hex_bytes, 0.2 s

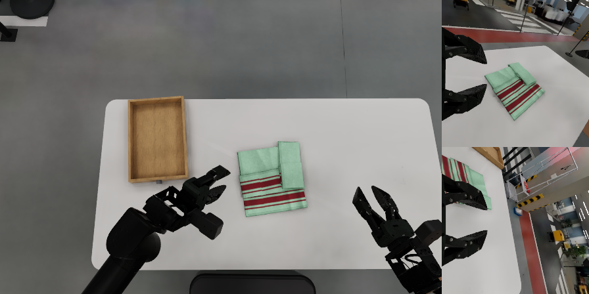R 413 909 117, -21 43 88, 96 28 9, 48. L 14 939 150, 61 66 43, -24 67 -70, 48. Camera 1099, 0 97 26, 100 0 0

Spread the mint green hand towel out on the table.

7E87FE80180774383A7EC80281886C639808A4A810
